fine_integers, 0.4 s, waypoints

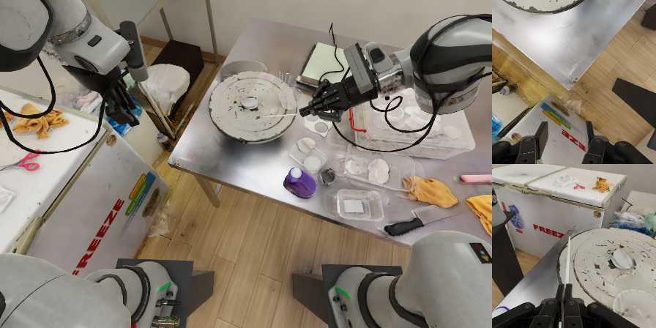R 462 -138 212, -9 84 -54, 99 13 3, 5. L 388 294 290, 2 1 -100, -93 -36 -2, 47. Camera 74 9 701, 42 2 -91, 3 -100 -1
46204,-13844,21229,-14804,-17196,-8464,497,38816,29444,29010,-25749,17705,-138,4669

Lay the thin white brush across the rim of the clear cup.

56421,-14387,20429,-15177,-17278,-7875,30,38792,29396,28971,-25756,17709,-108,4620
